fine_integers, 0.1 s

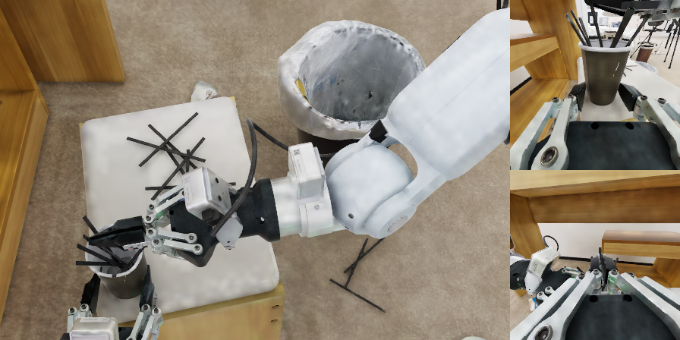R 439 103 552, 51 86 -5, 86 -51 0, 3. L 434 95 455, 75 -62 -23, -64 -77 0, 56. Camera 130 149 1138, 39 -33 -86, -64 -77 0
43894,10306,55185,-16340,-9376,-15579,296,43384,9461,45509,20455,-7419,16215,5585

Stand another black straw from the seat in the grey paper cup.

43895,10310,55196,-16332,-9392,-15558,0,43366,9440,45487,20455,-7413,16215,5072
